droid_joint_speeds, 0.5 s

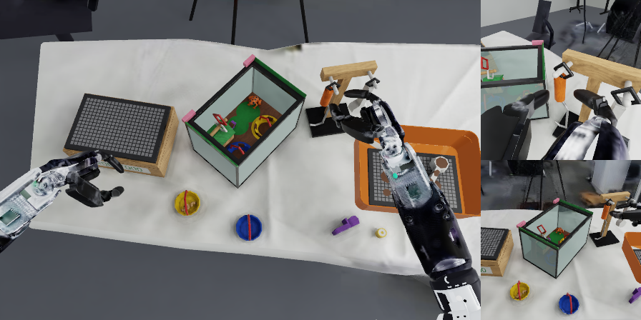R joints -39 -34 25 -79 -19 34 1, 523 -162 166, 64 68 -35, 73 -68 1, 31, tips 20 0 148, 13 52 147, 0 30 93, -13 21 91, -33 33 92. L joints -20 77 -31 -110 20 40 -25, 334 236 108, 20 -74 -64, 96 26 0, 30, tips 18 12 147, 29 63 137, 28 31 78, 40 30 74, 52 31 72. Camera 143 -19 770, 37 5 -93, 12 -99 0

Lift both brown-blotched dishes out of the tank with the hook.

[-0.09, 0.10, 0.03, 0.15, 0.04, -0.03, -0.02, 0.61, 0.000, 0.000, 0.000, 0.000, 0.000, 0.000, 0.000, 0.000, 0.000, 0.000, 0.000, 0.000, 0.000, 0.000, 0.000, 0.00, 0.00, 0.00, 0.00, 0.00, 0.00, 0.00, 0.61, 0.000, 0.000, 0.000, 0.000, 0.000, 0.000, 0.000, 0.000, 0.000, 0.000, 0.000, 0.000, 0.000, 0.000, 0.000]
